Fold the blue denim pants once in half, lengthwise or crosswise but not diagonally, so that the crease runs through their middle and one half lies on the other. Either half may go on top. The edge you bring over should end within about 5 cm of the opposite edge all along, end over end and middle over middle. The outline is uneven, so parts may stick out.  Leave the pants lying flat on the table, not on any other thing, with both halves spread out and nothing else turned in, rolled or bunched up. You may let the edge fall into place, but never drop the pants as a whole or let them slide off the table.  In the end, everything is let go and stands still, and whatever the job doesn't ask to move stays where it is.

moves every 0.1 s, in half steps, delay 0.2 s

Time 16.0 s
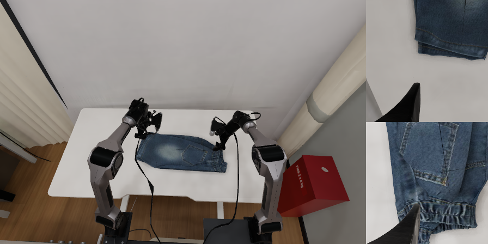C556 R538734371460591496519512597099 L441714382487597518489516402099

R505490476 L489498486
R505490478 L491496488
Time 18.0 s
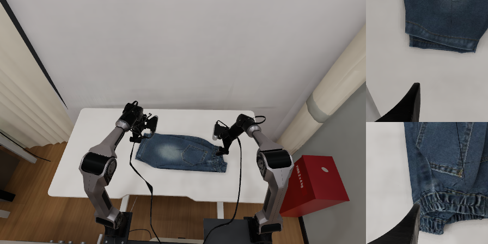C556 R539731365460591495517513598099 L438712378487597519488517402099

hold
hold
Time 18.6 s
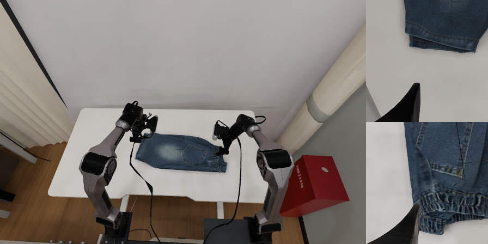C556 R539731365460591495517513598099 L438712378487597519488517402099

hold
hold
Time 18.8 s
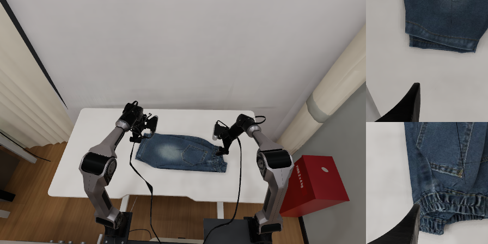C556 R539731365460591495517513598099 L438712378487597519488517402099

done
